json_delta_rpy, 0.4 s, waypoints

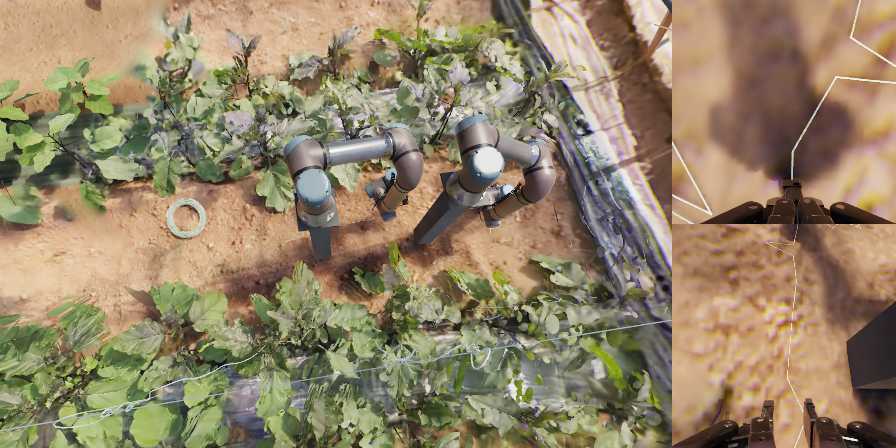R -190 207 254, 10 37 -92, 99 -1 11, 27. L -143 707 93, -11 -1 -99, -94 -32 11, 1. Camera 475 -292 2102, -30 4 -95, 14 99 0

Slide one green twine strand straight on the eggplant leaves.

{"right": {"position": {"x": 0.0, "y": -0.1, "z": -0.1}}, "left": {"position": {"x": 0.7, "y": -2.4, "z": 4.5}, "rotation": {"roll": 3.0, "pitch": 0.9, "yaw": -0.4}, "grip": 0.00}}
